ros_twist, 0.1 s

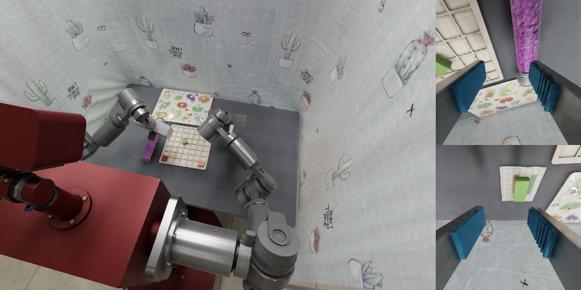R 558 -186 117, 58 -1 -82, 0 100 -1, 49. L 443 114 88, 37 16 -91, 13 97 22, 50. Camera -36 -268 910, 49 11 -86, 22 -97 0

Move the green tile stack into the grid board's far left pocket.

right_twist: {linear: {x: 0.000, y: 0.000, z: 0.000}, angular: {x: 0.00, y: 0.00, z: 0.00}}
right_gripper: {position: 0.049}
left_twist: {linear: {x: 0.017, y: -0.057, z: -0.001}, angular: {x: -0.08, y: -0.01, z: -0.29}}
left_gripper: {position: 0.048}
